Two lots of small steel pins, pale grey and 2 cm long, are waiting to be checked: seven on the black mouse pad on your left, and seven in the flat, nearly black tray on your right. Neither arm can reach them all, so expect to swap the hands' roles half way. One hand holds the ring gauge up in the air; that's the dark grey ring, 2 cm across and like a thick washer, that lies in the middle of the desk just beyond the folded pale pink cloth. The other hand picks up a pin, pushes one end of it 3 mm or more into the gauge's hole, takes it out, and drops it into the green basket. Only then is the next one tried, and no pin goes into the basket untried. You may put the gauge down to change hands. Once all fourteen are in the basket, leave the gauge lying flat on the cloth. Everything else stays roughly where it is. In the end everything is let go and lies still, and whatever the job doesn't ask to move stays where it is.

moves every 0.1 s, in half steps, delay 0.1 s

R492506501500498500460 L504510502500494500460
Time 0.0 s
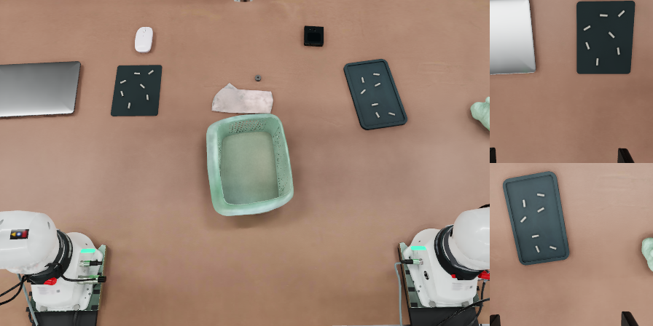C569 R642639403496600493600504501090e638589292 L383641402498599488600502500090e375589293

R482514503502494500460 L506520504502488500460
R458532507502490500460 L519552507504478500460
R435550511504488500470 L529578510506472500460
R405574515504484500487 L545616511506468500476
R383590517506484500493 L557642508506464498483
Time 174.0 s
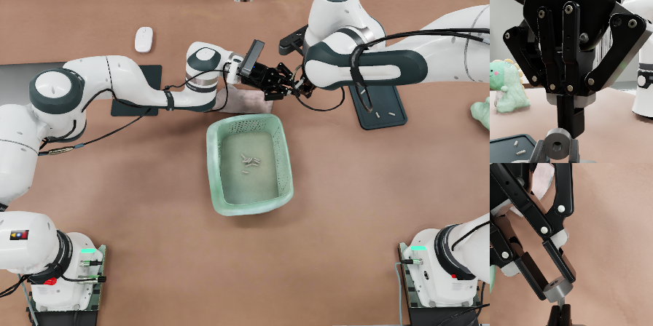C569 R546720387499600496581503559005e614598308 L543722391592501461461500408021e389680354

R485484513508500495495 L505496490
R485484513508500495495 L505496490
R485484513508500495495 L505496490
R485484513508500495495 L505496490
R485484513508500495495 L505496490
R487486513508486495495 L505496490
R487488513508474497495 L505496490
R483488519508454497495 L505496490
R480488524508438499495 L505496490
R480488526506434500495 L505496492
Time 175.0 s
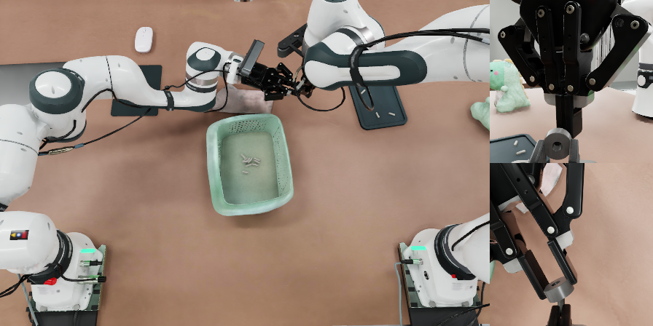C569 R547720387500600496573502569005e614598309 L543722391592501461461500408021e389680354

R480488526506432500495 L505496492
R480486524506444500495 L505496490
R482486521506452500495 L505494490
R485486517506470498495 L505496492
R487486515508482497495 L506496494
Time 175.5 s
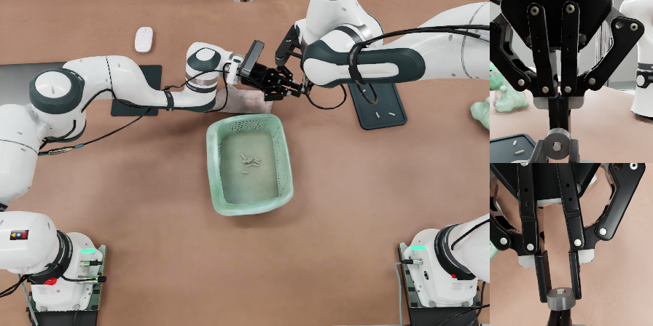C569 R546720389500600496545503589005e614599310 L543722391592501460460500408021e389680354

R489486515508490497495 L506496494
R489486513508492497495 L506496494
R489486513506494498495 L506496494
R489486513506494498495 L506496494
R489486513506496498495 L506496494
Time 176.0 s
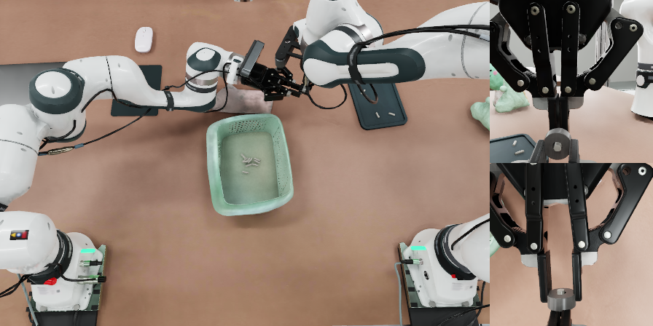C569 R546720390500600497541503591005e614599310 L543722391592501460460500408021e389680354

R489486513506496498495 L506496494
R500488506510494497495 L506496494
R512488499514492495495 L506496494
R518488497514492495495 L506496494
R524488494512494497495 L506494494
R533486489510496497495 L506494496
R539484487510496497495 L504492498
R547484486510496497495 L502492500
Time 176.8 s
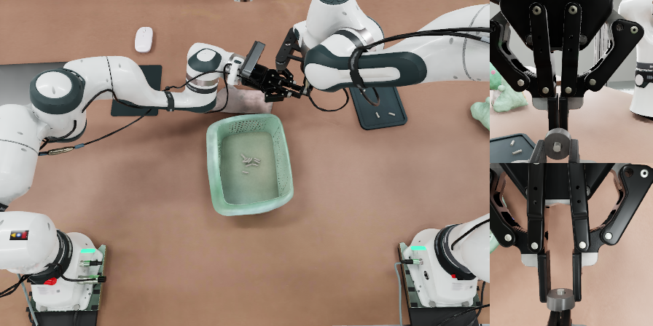C569 R547720389500600498540501592005e615598309 L544722390592501460460499408021e389680354

R555484486510496495495 L500494504
R565486483508496495495 L496494506
R575488480506496496495 L495498508
R578490464506496496495 L493498511
R576490450506498496495 L493500509
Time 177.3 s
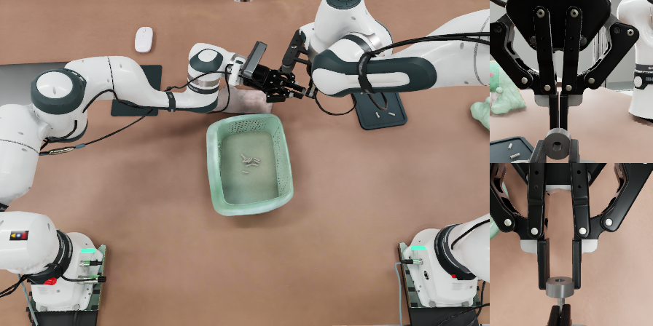C569 R551720387500600500539500592005e617596306 L545721389591500459459500409021e390680354

R523488428506498496495 L493506509
R467482410506498498495 L491514509
R412478394506500498495 L490514507
R379478387506504500495 L492514505
R367480388506506498495 L496512500
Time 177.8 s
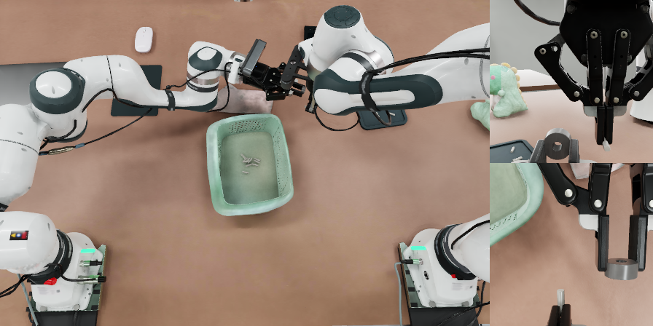C569 R547722374501600499538500593005e617594301 L544720390592500460460500408021e390680354

R366482396506508498495 L500508498
R365494408504510498495 L502502498
R365508416504510496495
R391554436504510494495
R412594452504510494495
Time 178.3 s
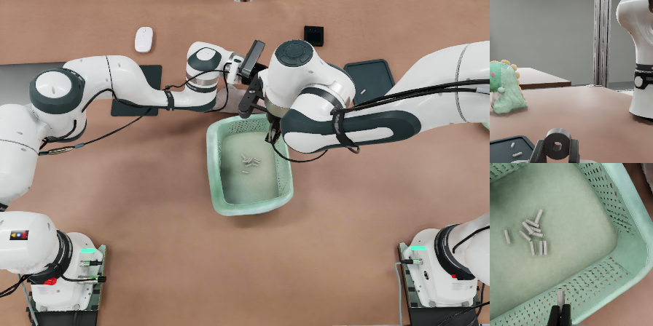C569 R520721352498600499542502591005e610596300 L543721390591500460460500409021e389680354

R450614480504508494495
R474618502504508496495
R491588517506506498495
R498556522508506497495
R500508520510504497519
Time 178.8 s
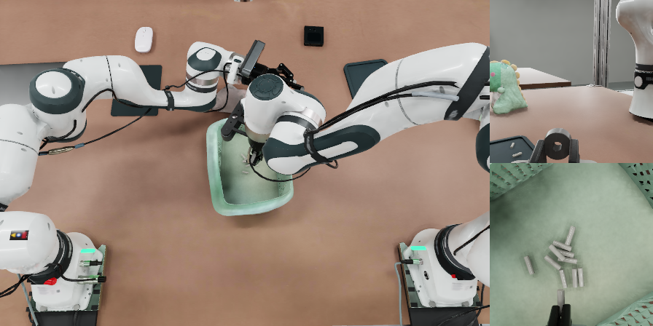C569 R511742345499600496547504588005e599605309 L543721390591500460460500409021e389680354

R499472516510502497519
R501428514510498497519
R507398512510496495508
R541364517510488495500
R572342523508478495500
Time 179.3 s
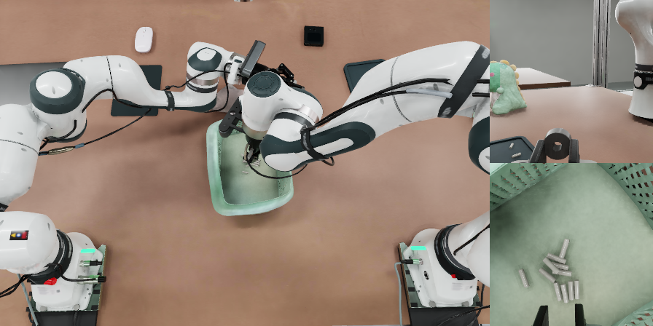C569 R509739348498600497548504588024e600605310 L544721390591500459459500409021e389680354

R625366541506470496500
R670402553506464496500
R701446561506460496500
R713476560504456496500
R707490563504452496500
